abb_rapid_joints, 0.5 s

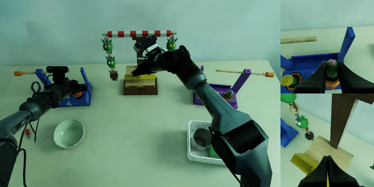R joints 27 123 -116 10 47 -12, 512 -18 231, 56 41 -72, 57 -82 -3, 0. L joints -1 106 -64 -5 2 5, 498 285 141, 77 -2 -63, -3 -100 0, 21. Camera 16 -12 766, 56 1 -83, 0 -100 -2
T_ROB_R: MoveAbsJ [27.0,122.9,-115.9,10.2,46.6,-11.5], vmax, fine, tool0;
T_ROB_R: g_MoveTo 0.0;
T_ROB_L: MoveAbsJ [-1.1,106.1,-63.5,-5.3,2.0,5.3], vmax, fine, tool0;
T_ROB_L: g_MoveTo 20.9;

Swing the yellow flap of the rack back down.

T_ROB_R: MoveAbsJ [27.0,123.6,-117.1,8.7,48.6,-12.3], vmax, fine, tool0;
T_ROB_L: MoveAbsJ [-1.1,106.1,-63.5,-5.4,2.0,5.4], vmax, fine, tool0;
T_ROB_L: g_MoveTo 10.0;
